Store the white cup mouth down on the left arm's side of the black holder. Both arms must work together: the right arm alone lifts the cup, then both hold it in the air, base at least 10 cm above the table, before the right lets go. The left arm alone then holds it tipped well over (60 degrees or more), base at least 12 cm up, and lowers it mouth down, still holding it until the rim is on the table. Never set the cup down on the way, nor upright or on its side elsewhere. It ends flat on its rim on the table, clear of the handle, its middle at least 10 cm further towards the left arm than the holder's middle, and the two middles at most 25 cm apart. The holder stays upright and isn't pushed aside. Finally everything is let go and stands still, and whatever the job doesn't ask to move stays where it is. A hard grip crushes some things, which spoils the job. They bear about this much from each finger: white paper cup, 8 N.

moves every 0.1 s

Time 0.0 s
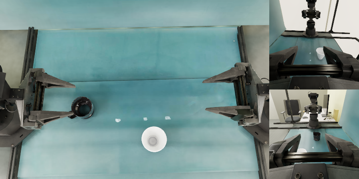C572 R545641293400502498498500600067 L463646292600508501501497400067

R493504499499500489463
R486509499498500479463
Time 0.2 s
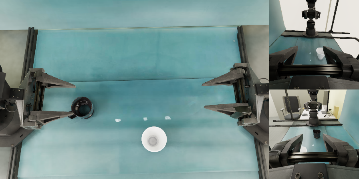C572 R544643293401511499499501600045 L463646292600508501501497400067

R480509497498499473476
R479510496498499472494
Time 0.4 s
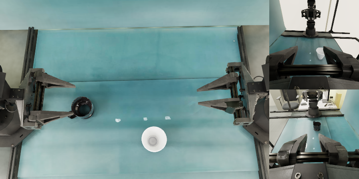C572 R541646293404528498499502600031 L463646292600508501501497400067

R479512494497498472500
R480514494497498472500
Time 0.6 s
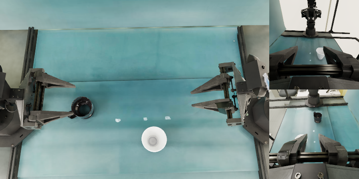C572 R537650292411545497499504600031 L463646292600508501501497400067

R480516493497498472500
R480517494497498472500
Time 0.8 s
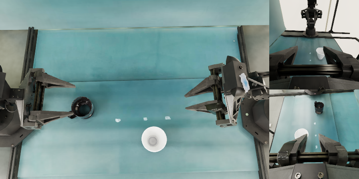C572 R534654291421561495498506600031 L463646292600508501501497400067

R479519493496497472500
R479521493496497473500
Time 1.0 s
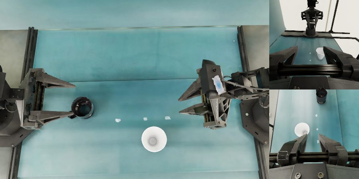C572 R531660289434574492498508600031 L463646292600508501501497400067

R479524493496498473500
R480525494496498473500
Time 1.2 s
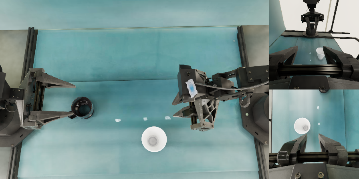C572 R528666288448585490498510599031 L463646292600508501501497400067

R480527493495497473500
R480529492494497474500
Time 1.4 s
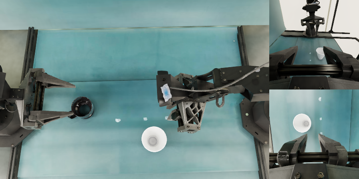C572 R525672286465593487499513599031 L463646292600508501501497400067

R479532491494496474500
R479534491494495474500
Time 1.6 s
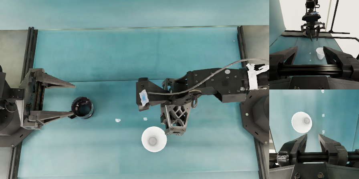C572 R522680284483597483499517599031 L463646292600508501501497400067

R483526492495496479500
R486519494496497484500
